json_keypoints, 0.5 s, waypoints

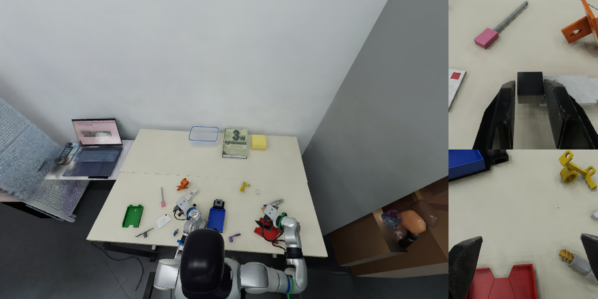R 275 -220 88, 48 64 -60, 83 -55 8, 81. L 335 205 40, 55 67 -50, 77 -64 -1, 22. Camera -48 -63 1021, 62 3 -79, 2 -100 -2
{"right": {"points": [217.0, -297.0, 159.5, 233.2, -192.4, 83.7, 317.1, -248.4, 91.8]}, "left": {"points": [269.0, 124.2, 100.3, 350.7, 191.4, 40.0, 318.5, 217.9, 40.3]}}

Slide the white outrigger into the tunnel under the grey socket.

{"right": {"points": [254.6, -241.1, 161.1, 263.2, -149.3, 75.5, 330.8, -181.9, 80.4]}, "left": {"points": [263.5, 136.3, 126.6, 353.7, 187.4, 65.4, 341.9, 203.5, 64.7]}}
